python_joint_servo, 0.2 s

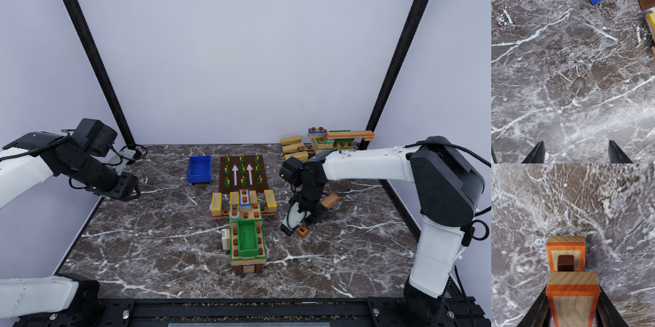R joints 45 106 73 -56 3 -87, 249 -178 47, 2 -2 -100, 77 63 0, 31. L joints -17 65 65 -67 -1 0, 241 332 201, 40 -10 -91, -26 -96 0, 51. Camera -179 3 660, 76 1 -65, 0 -100 -1
right.servo_j([0.784, 1.854, 1.266, -0.983, 0.044, -1.516])
right.gripper.move(0.031)
left.servo_j([-0.301, 1.132, 1.141, -1.163, -0.009, 0.007])
left.gripper.move(0.051)

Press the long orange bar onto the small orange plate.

right.servo_j([0.793, 1.830, 1.244, -0.980, 0.036, -1.504])
right.gripper.move(0.000)
left.gripper.move(0.052)
